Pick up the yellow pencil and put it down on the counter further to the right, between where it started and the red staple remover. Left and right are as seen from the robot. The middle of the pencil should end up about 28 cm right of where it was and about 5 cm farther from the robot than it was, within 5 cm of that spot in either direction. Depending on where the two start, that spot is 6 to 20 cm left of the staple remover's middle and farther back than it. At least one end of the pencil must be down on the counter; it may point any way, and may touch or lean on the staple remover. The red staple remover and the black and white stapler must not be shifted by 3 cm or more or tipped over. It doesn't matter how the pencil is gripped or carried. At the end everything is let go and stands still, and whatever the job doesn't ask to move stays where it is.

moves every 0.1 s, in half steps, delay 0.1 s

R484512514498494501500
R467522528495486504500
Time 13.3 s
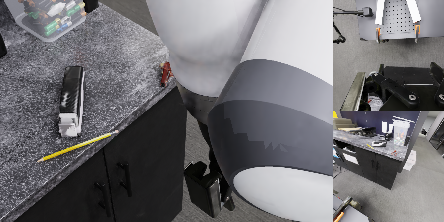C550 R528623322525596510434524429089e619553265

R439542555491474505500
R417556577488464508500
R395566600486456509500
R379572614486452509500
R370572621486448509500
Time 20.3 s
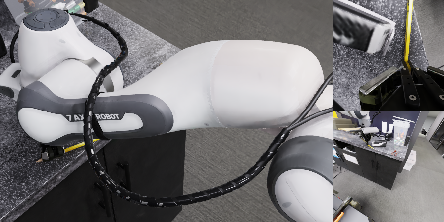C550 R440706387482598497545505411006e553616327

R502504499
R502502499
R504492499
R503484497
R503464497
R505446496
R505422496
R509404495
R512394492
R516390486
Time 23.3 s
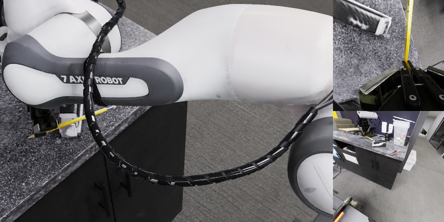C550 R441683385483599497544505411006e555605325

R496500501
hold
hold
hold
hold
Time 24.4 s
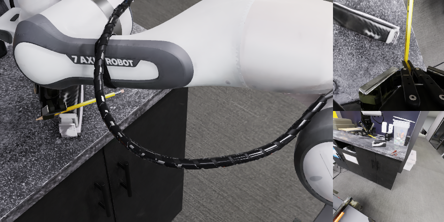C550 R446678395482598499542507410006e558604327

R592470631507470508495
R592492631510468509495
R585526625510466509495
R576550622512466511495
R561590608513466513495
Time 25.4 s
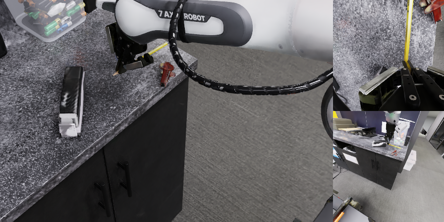C550 R477693436472596505566523428006e573611343

R491556516504490505495
R490540514503492503495
R493528515503494503495
R493522517503494503495
R493518517503496503495
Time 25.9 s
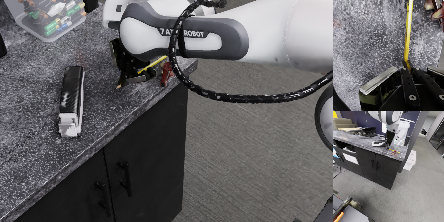C550 R477702437471596505567524430006e573616344

R493518517503496503495
R493516515503496501495
R494514515503494501495
R494512515503494501495
R494512513503494501495
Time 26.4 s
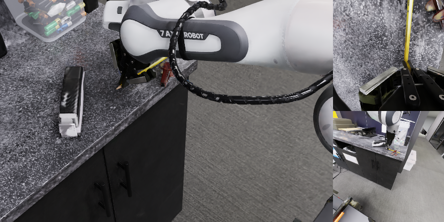C550 R477703437470595505567525430006e573617344

R494512513
R494508513
R496500514
R498494511
R501494508
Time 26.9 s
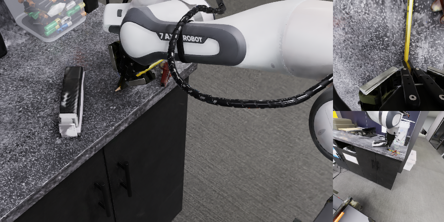C550 R476705438469595505569526432006e572620345

R502494506
R503494503
R503494501
R502496499
R501496497
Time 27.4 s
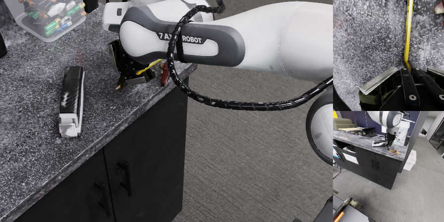C550 R476705439470595505569526432006e571621345

R501496497
R501496497
R501496497
R502496499
R502496499
R502496499
R499494503500502500520
R495494504500502500520
R494492506500502500519
R492490507500502500509
R496486506
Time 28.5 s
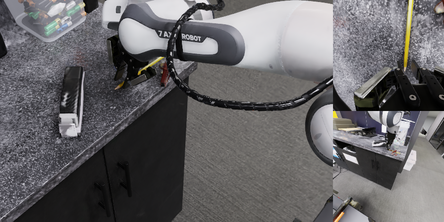C550 R476703439470595505569526433026e571621344

R498482507
R504466505500502500540
R507448502500502500540
R512426498500502500540
R518412496497502499540
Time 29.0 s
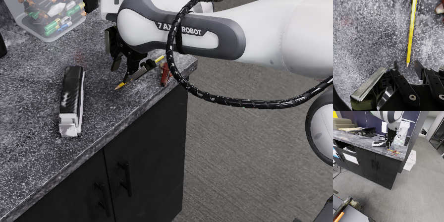C550 R475697440469595507569527433043e571620344

R524410490496502499540
R525414487496502499533
R522434484496504499524
R519450483494504500515
R513476483494504500506
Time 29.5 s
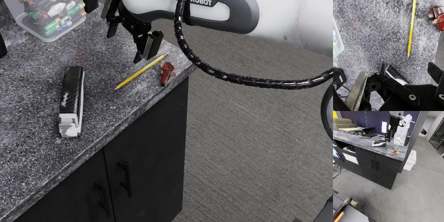C550 R478681442470595508570528434086e573611343

R507494485494504502500
R504504486494504502500
R502508487494504502500
R501504489495504504500
R501502491495504504500
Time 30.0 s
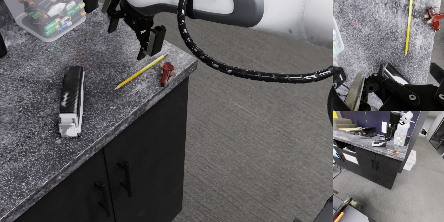C550 R479679440471595507570526434089e574608343

R500500494497502503500
R499498496
hold
hold
hold
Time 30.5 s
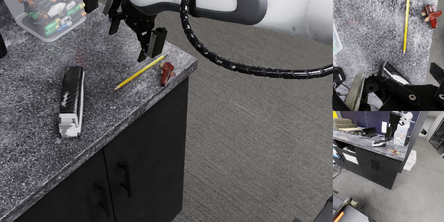C550 R479679439470595506569525432089e575607343

hold
hold
hold
hold
hold
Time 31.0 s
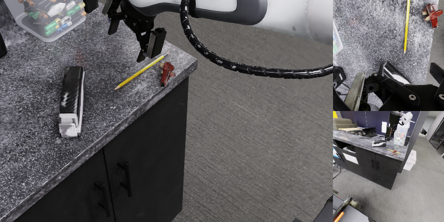C550 R479679439470595506569526432089e575607343

hold
hold
hold
hold
hold
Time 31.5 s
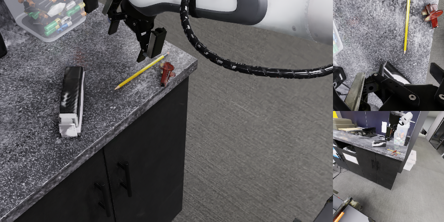C550 R479679439470595506569526432089e575607343

hold
hold
hold
hold
hold
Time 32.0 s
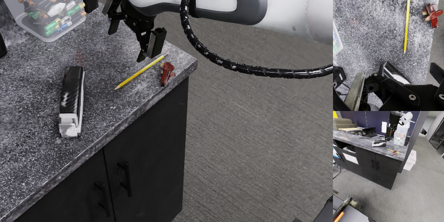C550 R479679439470595506569526432089e575607343

done
